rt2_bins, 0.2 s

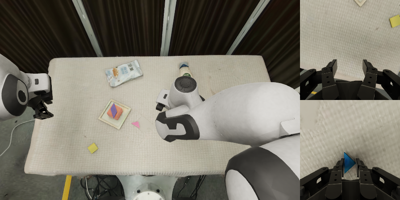R 454 -125 20, 0 0 -100, 91 -41 0, 22. L 437 395 169, 0 0 -100, -95 -30 0, 51. Camera 173 -24 850, 41 2 -91, 2 -100 -1

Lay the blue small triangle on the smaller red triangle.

0 128 127 135 128 128 128 254 128 128 128 128 128 128 101
